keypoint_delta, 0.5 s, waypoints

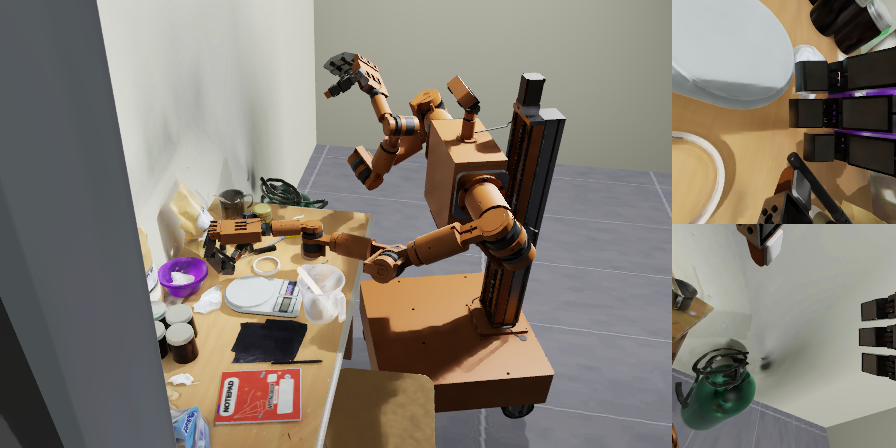R -10 807 2036, -77 64 -5, -23 -36 -90, 114, tips -129 -30 147, -227 -163 111, -203 -195 109, -175 -220 96. L -344 1185 1512, 8 99 -7, -57 -1 -82, 12, tips -133 68 121, -120 91 113, -84 106 114, -63 131 101. Camera 1223, 0 56 83, 100 0 0

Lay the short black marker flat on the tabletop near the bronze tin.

R500500500500500500500500500t500500500i500500500m500500500r501500501 L504468491501501506495501499t500499501i500500501r500500500
